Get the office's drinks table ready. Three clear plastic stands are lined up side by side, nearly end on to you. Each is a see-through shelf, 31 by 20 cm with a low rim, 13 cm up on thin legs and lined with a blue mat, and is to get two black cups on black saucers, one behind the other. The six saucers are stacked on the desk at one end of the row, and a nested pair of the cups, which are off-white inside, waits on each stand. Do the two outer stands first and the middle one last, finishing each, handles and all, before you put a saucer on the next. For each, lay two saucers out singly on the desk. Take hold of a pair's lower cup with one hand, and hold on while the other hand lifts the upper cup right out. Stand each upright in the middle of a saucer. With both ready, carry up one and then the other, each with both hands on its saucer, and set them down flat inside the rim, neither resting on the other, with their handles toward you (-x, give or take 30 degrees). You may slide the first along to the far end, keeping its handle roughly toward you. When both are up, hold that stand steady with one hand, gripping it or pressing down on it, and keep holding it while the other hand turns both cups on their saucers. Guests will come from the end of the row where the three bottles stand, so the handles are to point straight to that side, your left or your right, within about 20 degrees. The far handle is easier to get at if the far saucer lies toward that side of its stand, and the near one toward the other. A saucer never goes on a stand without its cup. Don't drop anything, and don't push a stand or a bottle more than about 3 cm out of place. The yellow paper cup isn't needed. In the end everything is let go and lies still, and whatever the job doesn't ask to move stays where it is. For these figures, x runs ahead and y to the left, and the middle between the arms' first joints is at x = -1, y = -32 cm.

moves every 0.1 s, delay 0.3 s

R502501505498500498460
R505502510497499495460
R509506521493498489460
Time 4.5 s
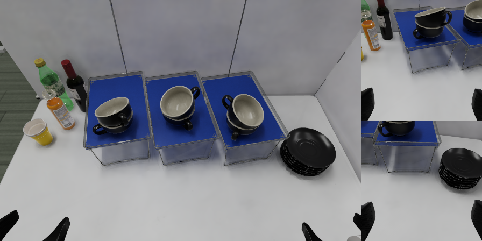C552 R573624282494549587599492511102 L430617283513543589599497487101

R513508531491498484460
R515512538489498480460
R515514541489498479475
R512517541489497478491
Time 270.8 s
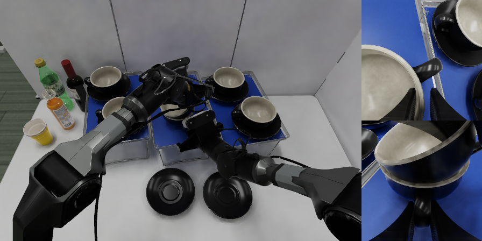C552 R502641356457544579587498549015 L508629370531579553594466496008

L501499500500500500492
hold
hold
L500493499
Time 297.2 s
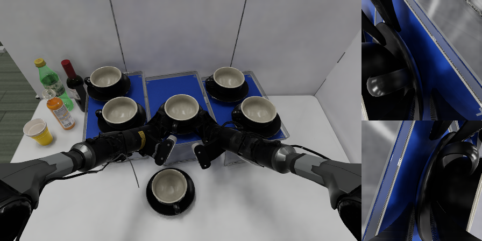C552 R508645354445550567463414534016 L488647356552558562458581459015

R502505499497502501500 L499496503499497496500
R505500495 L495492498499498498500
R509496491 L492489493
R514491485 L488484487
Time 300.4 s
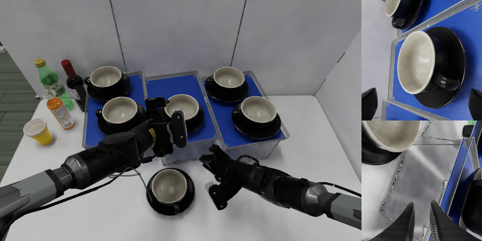C552 R513650326441556559458417537015 L490626350533555577516577438095

R493525478499495501500 L510506494489478485500
R493525478499495500500 L509507493490478485500
R492525478499496500500 L509508492490478486500
R491525478499496499500 L508508491491478486500
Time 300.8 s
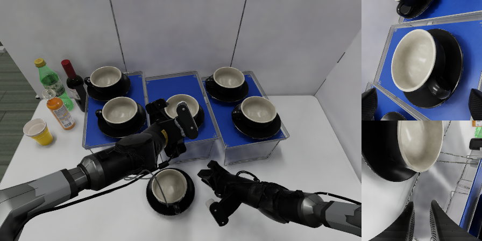C552 R512658317438557554455418536015 L493627348522559577544564438095

R491525479499496499500 L508509490491478486500
R490525480500496499500 L508509490491478486500
R490524481500496500500 L508509491491478486500
R492519485 L508510491491478486500
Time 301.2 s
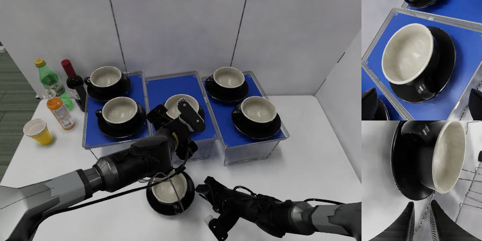C552 R510667310437560549451420535015 L495629345514564576567550445095

R493513490500499500500 L508511491491478486500
R495507495 L507512493491478486500
R497504498 L507512494491478486500
R498502500 L507513498491478486500
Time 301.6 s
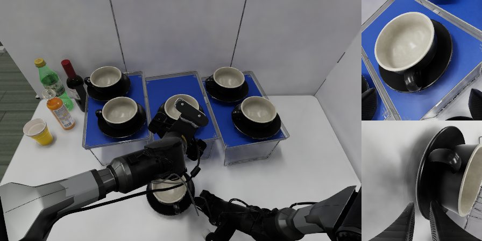C552 R508673305436561547449421534015 L497631343507568573583537458095

R498501500 L507515500491478486500
R498501500 L506516505492480488500
R498501500 L504516508493482490500
L502514509495485492500
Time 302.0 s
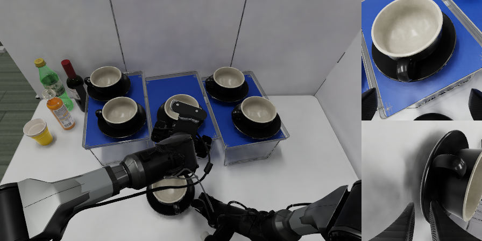C552 R508674304436561547449421534015 L499634342501573568595520477095

L502510507496489494500
L502509506497491495500
L501508506497492496500
L501508507497493496500
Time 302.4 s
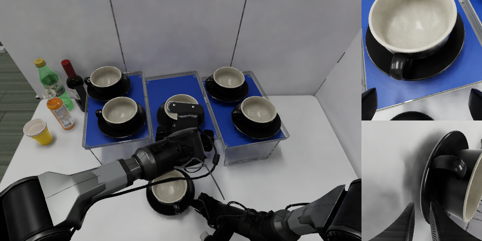C552 R508674304436561547449421534015 L500639344498578563600507495095

L501508507497493496500
L501507506498494497500
L501506504498496498500
L501505502498497499500
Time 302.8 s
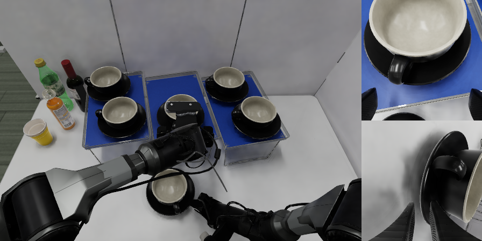C552 R508674304436561547449421534015 L500640346497579561600503502095

L501504501
L502503501
L502503500
L501503500
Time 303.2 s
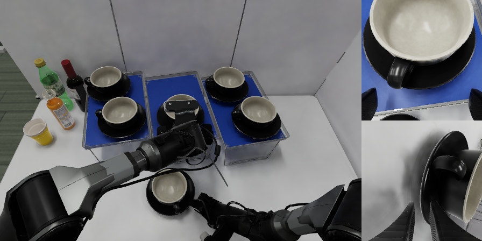C552 R508674304436561547449421534015 L500641347497580560600501504095

L501503500
hold
hold
hold
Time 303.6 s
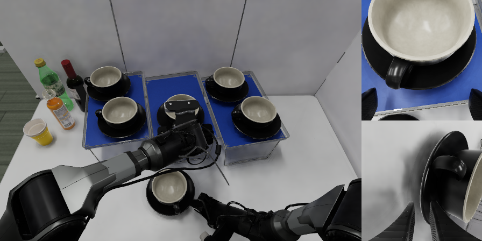C552 R508674304436561547449421534015 L500642347496580559600501505095

hold
L499503503
L498508506
L496514510
L496518513500499500500
L497515510
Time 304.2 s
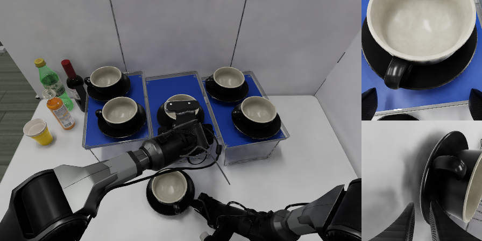C552 R508674304436561547449421534015 L500642347495581559600502506095

L498511506
L499505507
L498503509
L496503515
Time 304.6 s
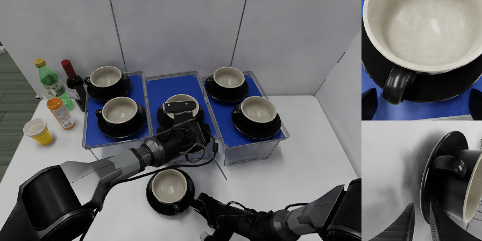C552 R508674304436561547449421534015 L498647350494581558600501509095

L495501521
L493498528
L488498535
L485498539
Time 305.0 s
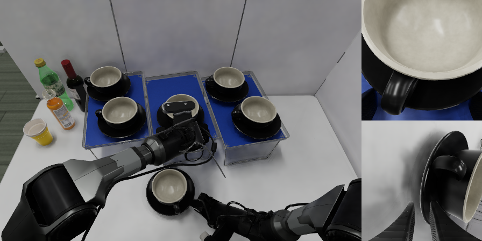C552 R508674304436561547449421534015 L498649353494582558600502507095

L484497541
L485497541
L485497541
L485497541
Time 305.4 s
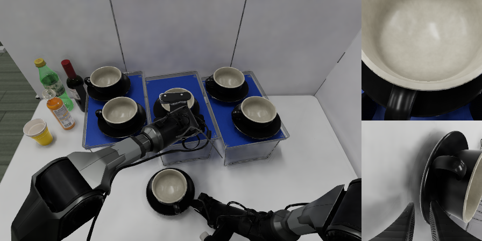C552 R508674304436561547449421534015 L494649363494582557600502508095

L484497540
L483496538
L483496536
L487497525
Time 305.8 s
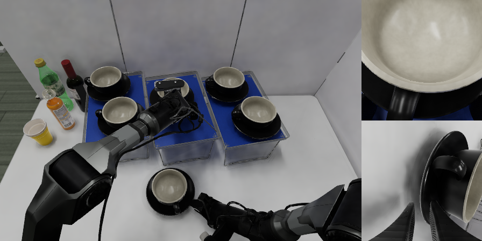C552 R508674304436561547449421534015 L491650375495582557600501508095

L491497516
L494497511
L496496507
L496496506
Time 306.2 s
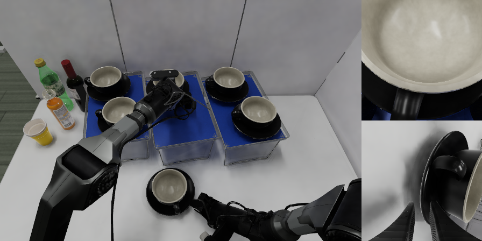C552 R508674304436561547449421534015 L487650385495582557600501507095

L496496505
L496496504
L497495502
L497494500
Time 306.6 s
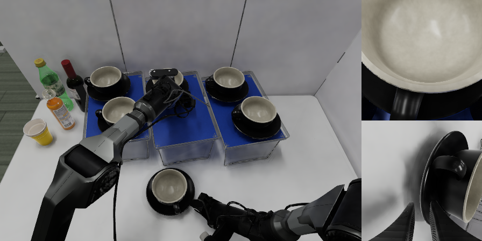C552 R508674304436561547449421534015 L487650385495582557600501507095

L498488493503501501500
L499482487503501501500
L499476484503500500500
L503473483503501500500
L504480488503501500500
L503489493
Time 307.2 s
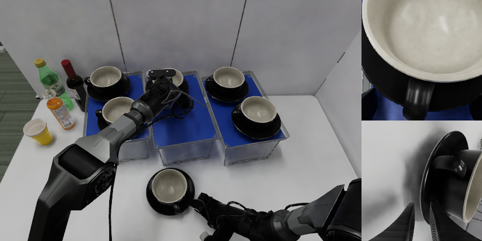C552 R508674304436561547449421534015 L485648383494582557600502508095

L501495496
L501497497
L501497497
L501497497
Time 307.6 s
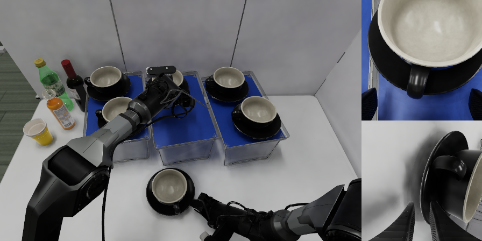C552 R508674304436561547449421534015 L486643380495581558600501508095

L501497498
L501497499
L501498500
hold
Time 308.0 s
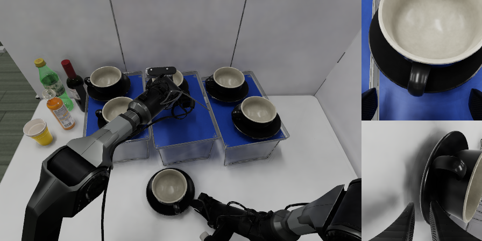C552 R508674304436561547449421534015 L486643380494581558600502508095

hold
hold
R501499500500500500507 L501496494499500497460
R503498499500500500507 L502493488499499494460
R506497499 L504488476498498488460
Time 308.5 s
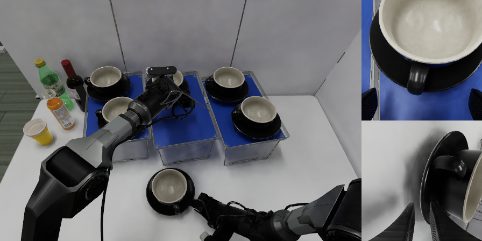C552 R508674304436561547449421534015 L486642380494581559600502507095

R509495499 L506484467498497483460
R510495498 L507485467498497483473
R504498498 L505486465497497482489
R499503499 L503489463497497481500
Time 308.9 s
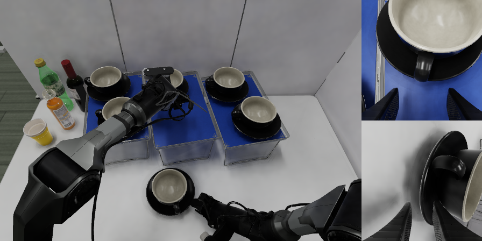C552 R508674304436561547449420533022 L485640375497582558600497509041

R497504499 L501491466497497482500
R496504500 L498495465497496481500
R495502501 L494499464497495480500
R496501502 L492501469497495482500
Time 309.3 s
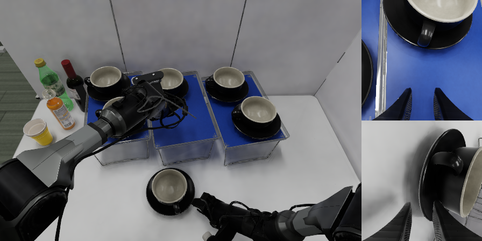C552 R509673304436561547449421533022 L485634361512582555597477513022

R497500502 L490505470498494481500
R498500502 L489507469498493480500
R498499502 L489508472498494482500
R498499502 L490512472499492482500
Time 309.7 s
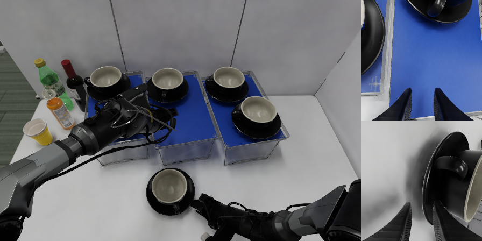C552 R508674303436561547449421534022 L483634349524581554590461518022

R498499502 L490515472500492482500
L490516473500492483500
L491518473500490484500
L492520474500489485500
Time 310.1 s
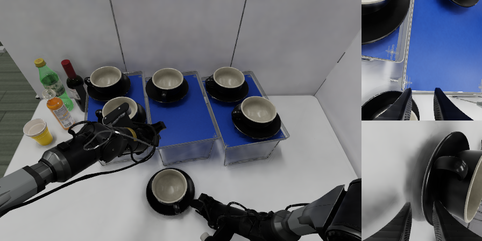C552 R508674304436561547449421534022 L479639337535576554580445525022

L493521473500489485500
L495522472500487485500
L497523471500486486500
L497522472500485487500
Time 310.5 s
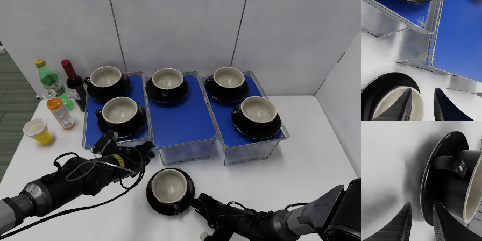C552 R508674304436561547449421534022 L476646327541571557567434534022

L497522472500483490500
L497523472499481490500
L497521475500483493500
L501526478498481494500
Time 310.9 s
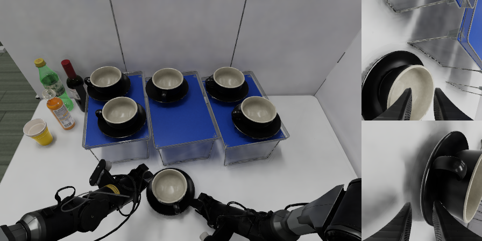C552 R508674304436561547449421534022 L476653315543565562551426543022

L506529478497479495500
L507527482497480496500
L506526486498482498500
L508522490500485498500
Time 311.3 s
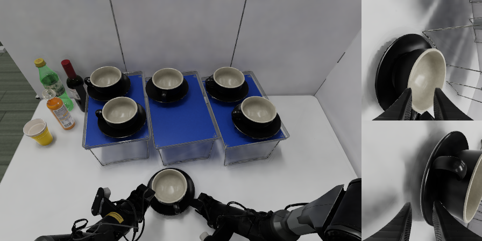C552 R508674304436561547449421534022 L479660306538563568537422551022

L510518492500487499500
L508515494500489499500
L505513496500490500500
L503512497500492500500
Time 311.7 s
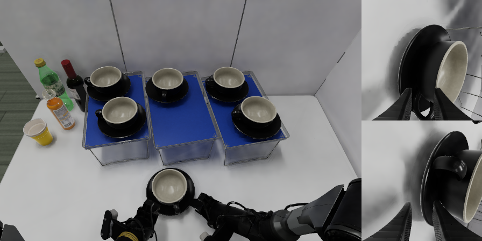C552 R508674304436561547449421534022 L482668301529563572526423558022

L501509498500494500500
L501508499501495500500
L502508499501495501500
L502509498501495501500
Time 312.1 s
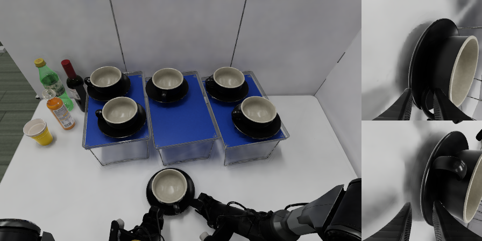C552 R508674304436561547449421534022 L484671299524563573521423560022

L502509498500495501500
L500507499500495501500
L499505501501496501500
L498504501501497502500
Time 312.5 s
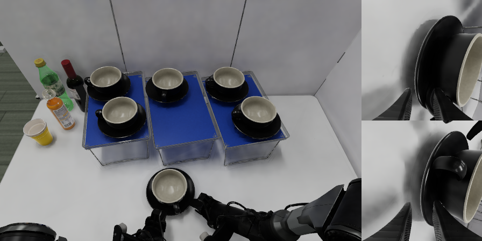C552 R508674304436561547449421534022 L485673298523563574518422560022

L498503502501498502500
L498503502
L497503502
L498502502
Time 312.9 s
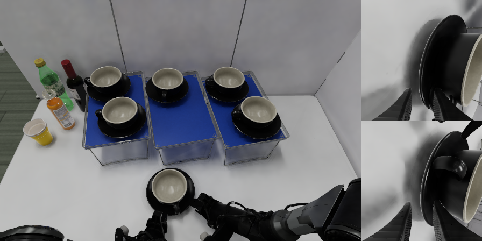C552 R508674304436561547449421534022 L486673298521563574517423561022

L498501501
hold
hold
hold
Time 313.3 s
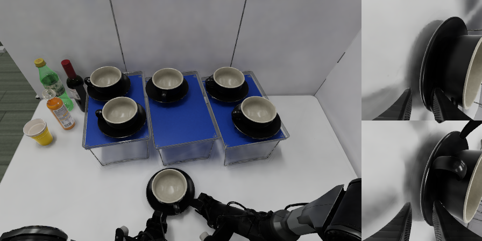C552 R508674304436561547449421534022 L485674298520563575517422561022

hold
R499501501 L500503503
R497503503 L501505505
R493507506 L501508510
R490509508 L504510514500499499500
R489510508 L506510514
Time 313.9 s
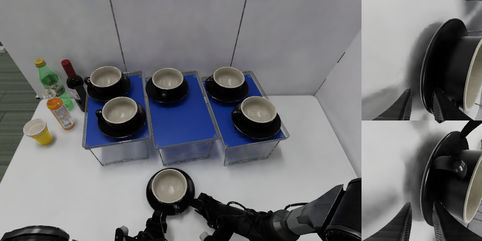C552 R507675304436561547449421534022 L484675299518563575517423561022

R489509508 L507509513
R493506505 L505506509
R496503503 L504503505
L503501502
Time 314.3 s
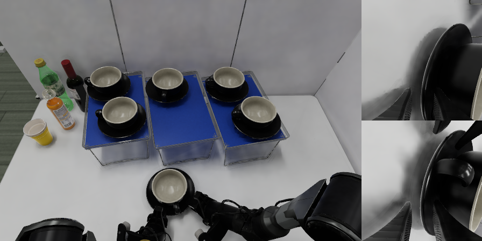C552 R504678307436561547449421534022 L485678303517563576517423561022

L503500500
L502500500
L502500500
R500499500500500501479 L502500500499501499478
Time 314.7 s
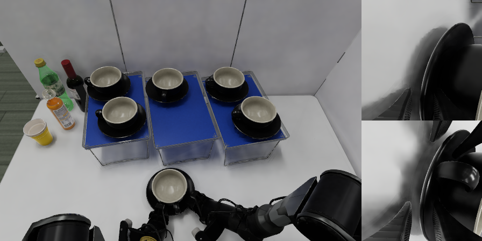C552 R503679307436561547449421534022 L485679304517563576517422561022

R500500500500500501479 L501500500499501499478
R500500500500500501491 L501501500499501499490
R501502498499500500495 L501502498498499498494
R502503498498500500495 L500502498498499498494
R501502498498500500495 L501502498498499498494
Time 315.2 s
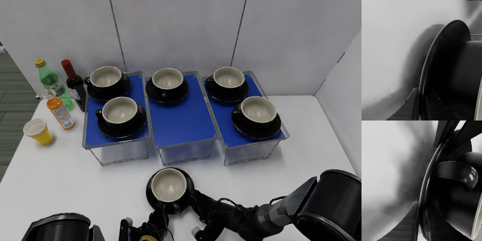C552 R503678308435560548450420532006 L486679305518562576518422559006

R501500498 L501499498
R501497497499501501495 L500496498499499498494
R502489498500501502495 L500488498501499498494
R502482498501500503495 L500481499503499498494
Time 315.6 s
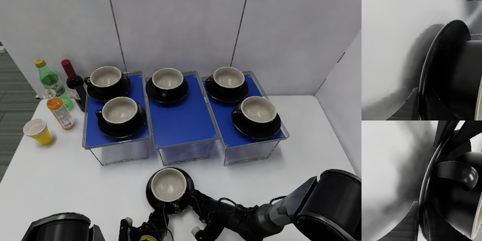C552 R503678308435559548450420532006 L486679305518562576518422559006

R501481498501500503496 L501480498504500498495
R501482498501500503496 L500480499505500499495
R500484500503500503496 L499483502505500500496
R499486501504499502496 L497485504505500501496
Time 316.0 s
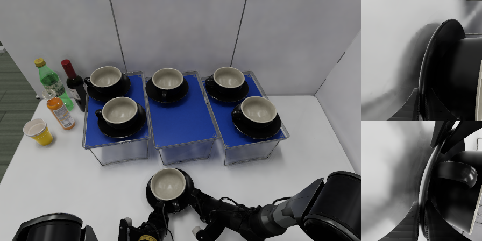C552 R503675308434558548452419533005 L486676304519562576516422560005

R498488503504499502496 L497487505506500502496
R498488504504499502496 L496487506506500502496
R497489504504499502496 L496487506507500502496
R497489503504499502496 L496487506507500502496
